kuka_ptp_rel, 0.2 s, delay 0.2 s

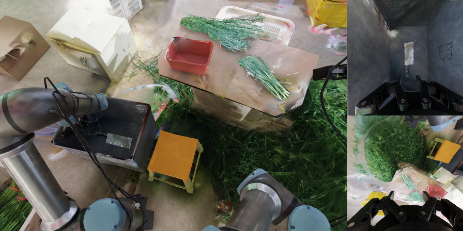R joints 46 -128 110 -95 -70 -42, 371 -357 423, 49 0 -87, -2 100 -2, 88. L joints 109 -50 108 -148 -90 -59, 502 620 -115, -1 0 -100, -98 21 1, 50. Camera -2 3 935, 44 12 -89, 5 -99 -11

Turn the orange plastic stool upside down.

L: PTP_REL {A1 -4.20, A2 -3.41, A3 3.17, A4 0.65, A5 -0.65, A6 3.93}
L: GRIP(65.2)
